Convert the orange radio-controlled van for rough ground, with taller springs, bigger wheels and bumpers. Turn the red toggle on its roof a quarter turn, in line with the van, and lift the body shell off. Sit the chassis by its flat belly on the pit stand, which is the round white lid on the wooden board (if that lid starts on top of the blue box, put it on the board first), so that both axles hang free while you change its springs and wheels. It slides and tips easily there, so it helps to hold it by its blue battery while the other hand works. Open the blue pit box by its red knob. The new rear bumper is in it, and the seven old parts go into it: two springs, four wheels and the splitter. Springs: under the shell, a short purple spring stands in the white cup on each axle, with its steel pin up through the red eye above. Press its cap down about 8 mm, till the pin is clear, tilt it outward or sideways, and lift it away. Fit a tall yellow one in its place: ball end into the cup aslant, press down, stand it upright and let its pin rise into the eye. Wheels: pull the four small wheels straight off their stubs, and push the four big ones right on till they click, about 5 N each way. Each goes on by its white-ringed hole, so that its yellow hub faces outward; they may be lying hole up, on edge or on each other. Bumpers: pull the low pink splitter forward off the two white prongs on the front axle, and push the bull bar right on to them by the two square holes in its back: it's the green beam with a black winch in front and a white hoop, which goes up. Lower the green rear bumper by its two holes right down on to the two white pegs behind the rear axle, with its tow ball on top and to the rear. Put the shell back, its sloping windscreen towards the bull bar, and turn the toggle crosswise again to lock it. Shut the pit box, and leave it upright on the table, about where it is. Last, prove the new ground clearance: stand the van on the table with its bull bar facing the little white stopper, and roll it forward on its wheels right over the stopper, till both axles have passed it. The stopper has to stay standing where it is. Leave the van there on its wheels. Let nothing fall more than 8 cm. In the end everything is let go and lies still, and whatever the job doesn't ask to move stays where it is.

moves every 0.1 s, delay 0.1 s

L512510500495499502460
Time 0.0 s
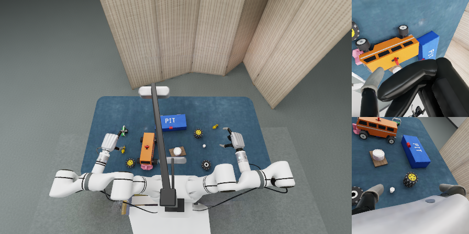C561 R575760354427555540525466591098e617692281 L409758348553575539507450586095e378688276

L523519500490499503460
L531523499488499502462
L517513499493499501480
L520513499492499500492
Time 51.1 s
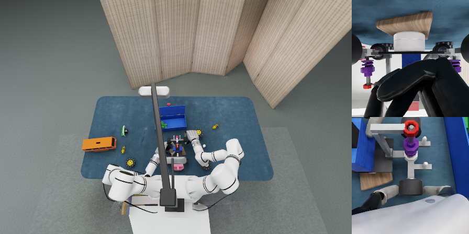C561 R516810368449586497497501600042e582728321 L494801346595532505495499600029e408743294

R514501501
R514501502
R515501503 L498501501
R515501504 L497501501
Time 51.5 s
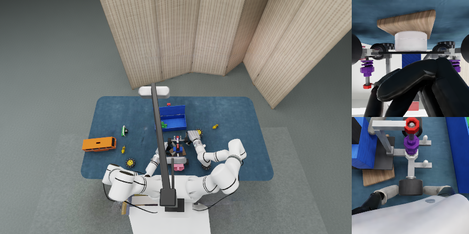C561 R519810368448585496496502600042e585726320 L495801345595532504496500600030e408743294

R513501503 L497501501
R512500503 L497501501
R509500503 L497501501
R505500503 L497501502
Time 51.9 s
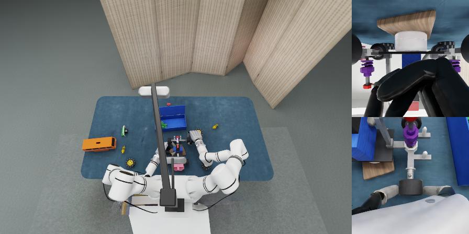C561 R522810368449586496496502600042e587725319 L495801345595532504496500600030e408743294

R504500503 L497501502
R504500503 L498501501
R504500503 L498501501
R504500502 L497501501
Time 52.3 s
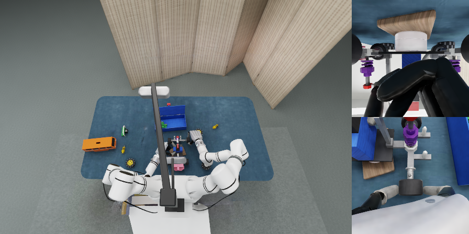C561 R522810368449586497496502600042e587725319 L495801345595532504496500600030e408743294

R503500501 L497501502
L497501502
L497501501
L498501501
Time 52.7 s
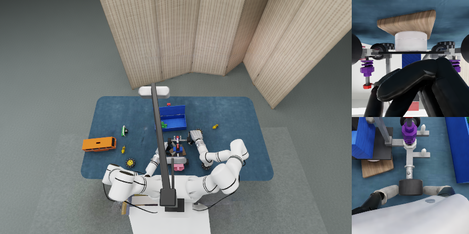C561 R523810369449586497497501600042e587724320 L495801345595532504496500600030e408743294

L498501502
L497501502
L497501501
R504488509502495495490 L498501501
R507476518504490490490 L498501502
R506472524505488488490 L497501502
R503476522504488487490 L497501501
R499481521504488487490 L498501501
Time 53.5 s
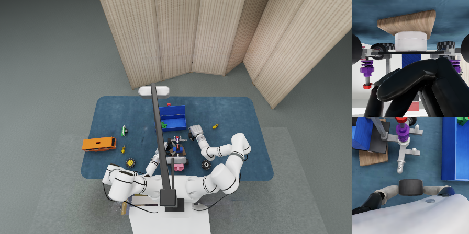C561 R526802376463593496483497599042e587715326 L495801345595532504496500600029e408743294

R495484521504488488490 L498501502
R494489521504488488490 L497501502
R493491521504488487490 L497501501
R491494520504488487490 L498501501
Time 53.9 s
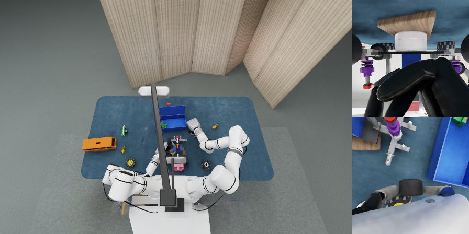C561 R524796385481598498466496594042e582705332 L495801345595532504496500600030e408743294

R489495521504488488490 L498501502
R488498521504488487490 L497501502
R486499521504488487490 L497501501
R483501519503488487490 L498501501
